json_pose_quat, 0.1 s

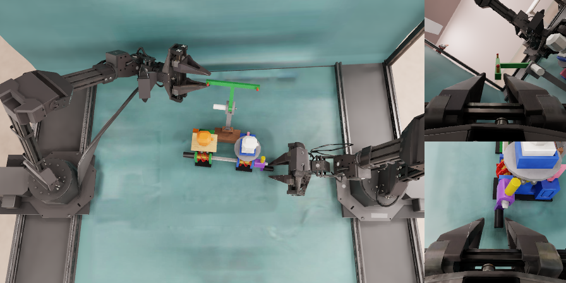R 45 -173 33, 5 80 -60, 100 -8 -1, 31. L 245 28 242, -32 -94 15, -56 6 -82, 28. Camera -159 -6 1039, 28 2 -96, 1 -100 -1
{"right": {"position": [0.045, -0.173, 0.033], "rotation": [0.308, -0.657, -0.606, -0.326], "gripper": 0.031}, "left": {"position": [0.245, 0.028, 0.242], "rotation": [0.333, 0.085, -0.648, 0.680], "gripper": 0.028}}

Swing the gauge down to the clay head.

{"right": {"position": [0.045, -0.182, 0.043], "rotation": [0.306, -0.659, -0.606, -0.324]}, "left": {"position": [0.243, 0.015, 0.238], "rotation": [0.340, 0.086, -0.650, 0.674], "gripper": 0.019}}
